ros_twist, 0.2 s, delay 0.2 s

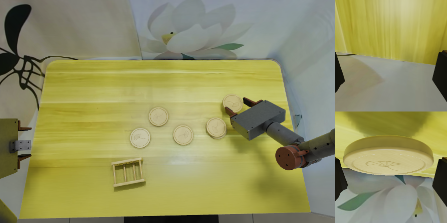R 527 -230 63, 68 35 -65, -46 89 0, 72. L 385 455 146, 29 1 -96, -96 -1 -29, 72. Camera 273 50 771, 31 -3 -95, -1 -100 3

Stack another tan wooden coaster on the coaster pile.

right_twist: {linear: {x: -0.324, y: 0.140, z: 0.036}, angular: {x: -0.01, y: 0.03, z: 1.02}}
right_gripper: {position: 0.061}
left_twist: {linear: {x: 0.000, y: 0.000, z: 0.000}, angular: {x: 0.00, y: 0.00, z: 0.00}}
left_gripper: {position: 0.072}
